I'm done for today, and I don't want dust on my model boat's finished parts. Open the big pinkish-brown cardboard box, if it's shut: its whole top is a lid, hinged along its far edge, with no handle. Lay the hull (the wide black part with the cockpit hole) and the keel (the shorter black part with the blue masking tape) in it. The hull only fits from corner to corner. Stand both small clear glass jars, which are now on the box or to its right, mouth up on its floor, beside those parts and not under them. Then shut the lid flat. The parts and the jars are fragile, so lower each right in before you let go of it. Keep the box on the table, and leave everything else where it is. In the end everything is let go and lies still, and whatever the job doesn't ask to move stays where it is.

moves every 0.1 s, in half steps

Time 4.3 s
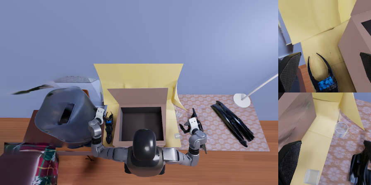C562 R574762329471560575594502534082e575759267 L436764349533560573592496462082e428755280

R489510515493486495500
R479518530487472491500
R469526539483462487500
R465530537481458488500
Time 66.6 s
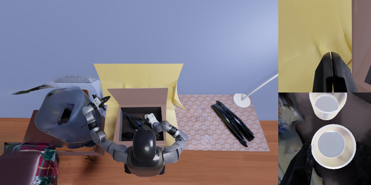C562 R517799339480586547587495548045e564758298 L444736368577509564560525424000e430742299

R499496510500502504500 L501486506504500500500
R499496510 L501488506
R499496508 L501488506504500500500e498486500
R497492508 L504492502e496490496
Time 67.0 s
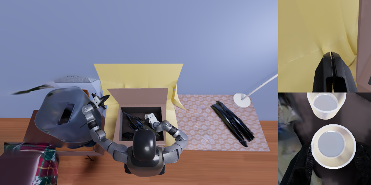C562 R518799339480587546588495548045e564758298 L443735369575509565562525425000e431740300

R497492508 L506492499
R497492506 L508492497
R497492506 L506490497
R497492508 L506490497
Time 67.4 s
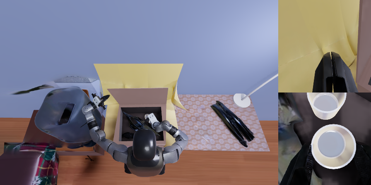C562 R518799339479587546588495548045e564758298 L443735369575509565562525425000e430740300

R497492508 L506492497
R497492506 L506492497
R497492506 L506492497
R497492506 L506492497
R497492508 L506492497
R497492506 L506492497
R497492506 L506492497
R497492506 L504492498
R497492506 L504494498
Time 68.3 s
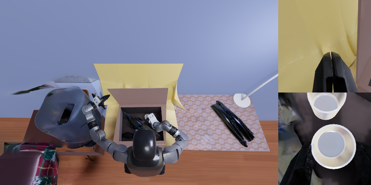C562 R518799339479586546588496548045e564758298 L444734369576508565561526425000e430740300

R497492506
R497492506
R497492506
R497492506
R497492506
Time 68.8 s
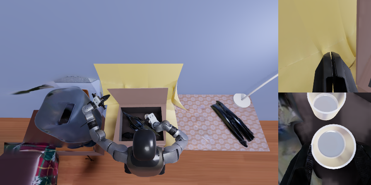C562 R518799339479586546588496548045e564758298 L444734369576508564561526425000e430740300

R496494504
R496496504
R498496502
hold
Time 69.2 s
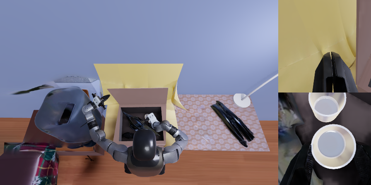C562 R517799340479586547588496548045e564758298 L444734369576508564561526425000e430740300

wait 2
R500500502
R500504502
R500504502500500502514
R502504500500500500514
R502504498498500500509
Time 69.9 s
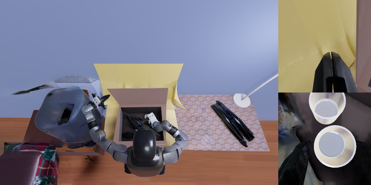C562 R517798340478585547588496548058e564758298 L444734369576508564561526425000e430740300

R504504498
R504504498
R504504498
R504504498
R504504498
R503470494510502497500
R503436492522502494500
R478410500530500503500
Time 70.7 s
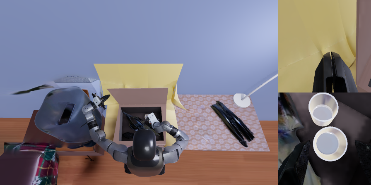C562 R518794340480582553588491546058e565758298 L444734369576508564561526425000e430740300

R457404516531498511500e481500518
R483398534532500521500
R518398541530502523500
R560402539528506522500
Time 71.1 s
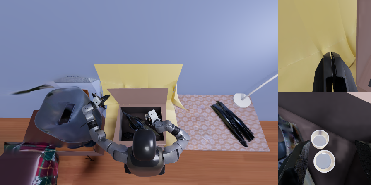C562 R516776345474568569590490544058e566755299 L444734369576508564561526425000e430740300

R573410530524508522500
R582436517518510517500
R577454507513510515500
R577464505511512511500
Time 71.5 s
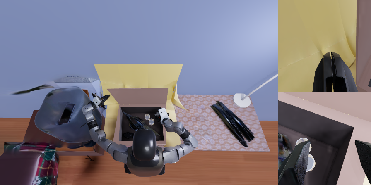C562 R531765348471558577593497537058e576750289 L444734369576508564561526425000e430740300

R553472507509508507500
R554478503509510505500
R566486496506512503500
R586490494504516504500
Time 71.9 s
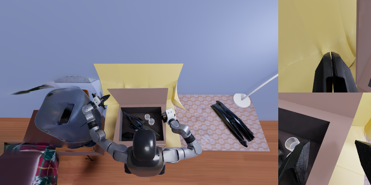C562 R541763347474555580595499531058e580749280 L444734369576508564561526425000e430740300

R558484501506510503500
R560484497506512501523
R571488490504514500523
R583490487502516498512
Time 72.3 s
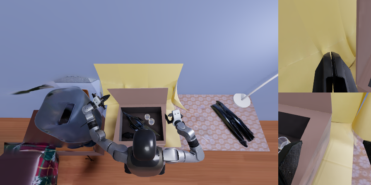C562 R552761345478553582597501525080e581748272 L444734369576508564561526425000e430740300

R562486493502512498500
R554488493502510498500
R547492490500508498500
R547496490498508498500
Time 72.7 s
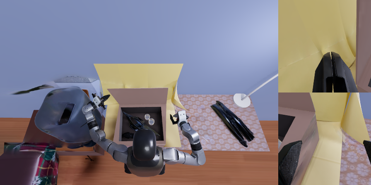C562 R560759344482552584598500521081e582747268 L444734369576508564561526425000e430740300

R541496490498508498500
R536498493498508498500
R530498493498506498500
R526500494
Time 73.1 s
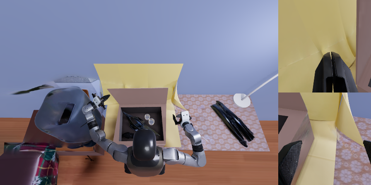C562 R565758343484552584598500518081e582746266 L444734369576508564561526425000e430740300

R524502494
R524502494498506498500
R522502494498506498500
R522502494498506498500
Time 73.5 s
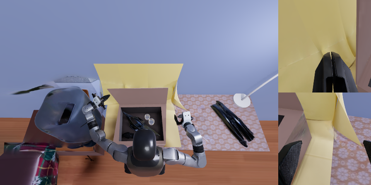C562 R567757342486552584599499517081e582746264 L444734369576508564561526425000e430740300

R518504496
R514504497
R510506497
R508506497
